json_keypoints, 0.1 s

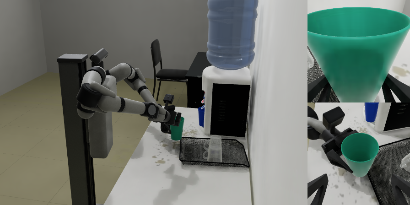R 402 -38 207, 27 82 -50, 95 -32 0, 88. L 426 45 105, 46 -88 -15, -89 -46 1, 65. Base. Camera 486 -1619 873, -10 93 -34, 99 11 0
{"right": {"points": [369.4, -137.0, 266.5, 351.3, -21.2, 206.8, 453.4, -55.6, 206.3]}, "left": {"points": [371.0, 150.3, 122.5, 387.9, 25.3, 105.1, 463.6, 64.7, 104.3]}, "base": [0.0, 0.0, 0.000]}

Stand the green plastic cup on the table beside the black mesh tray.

{"right": {"points": [368.5, -137.4, 264.1, 349.8, -21.2, 204.9, 452.6, -56.2, 203.5]}, "left": {"points": [372.7, 144.3, 123.3, 391.1, 20.5, 106.2, 461.2, 55.9, 105.3]}}
